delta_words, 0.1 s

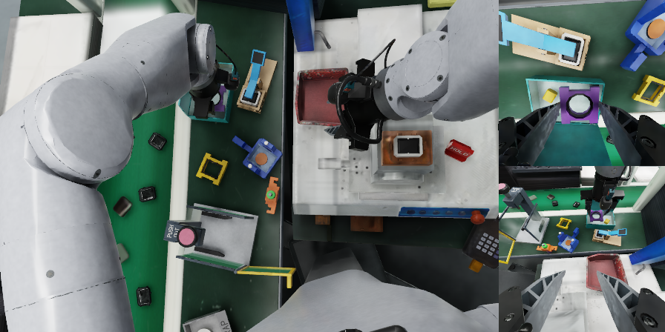R 1 674 181, -57 82 7, 12 0 99, 48. L -261 803 274, -12 99 2, -8 1 -100, 57. Camera 829, -21 97 14, 98 21 0

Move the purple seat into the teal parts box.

R right 0 tipaway 0 open 1 L left 9 down 30 away 10 cw 4 tipleft 1 close 41
